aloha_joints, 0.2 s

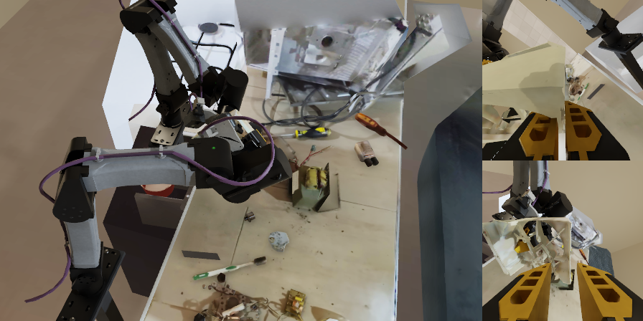R joints 20 99 97 -58 -67 -97, 303 -4 319, -14 93 -34, 74 33 59, 31. L joints -21 74 26 35 67 64, 219 36 208, 4 -100 -9, -62 5 -78, 5. Camera 452 -639 1040, -15 62 -77, 97 25 1
[-0.364, 1.288, 0.446, 0.616, 1.163, 1.115, 0.05, 0.355, 1.733, 1.693, -1.004, -1.164, -1.688, 0.33]

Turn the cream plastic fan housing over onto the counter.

[-0.364, 1.287, 0.446, 0.616, 1.163, 1.115, 0.00, 0.401, 1.696, 1.613, -0.797, -1.118, -1.536, 0.32]
